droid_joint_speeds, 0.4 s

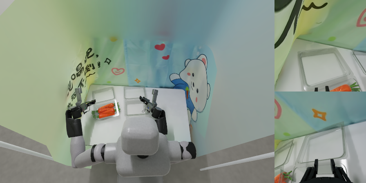R joints -3 -11 -6 -106 30 48 -12, 504 -33 104, 77 39 -51, 4 -82 -57, 29. L joints 5 39 -21 -102 -50 66 -11, 466 399 136, 67 -24 -70, -3 -96 30, 18. Camera -103 30 1259, 50 -1 -86, -3 -100 0

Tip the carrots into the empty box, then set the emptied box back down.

[0.40, 0.00, -0.34, 0.28, 0.57, 0.14, -0.74, 0.67, 0.24, 0.17, -0.09, -0.02, -0.46, 0.05, 0.22, 0.73]
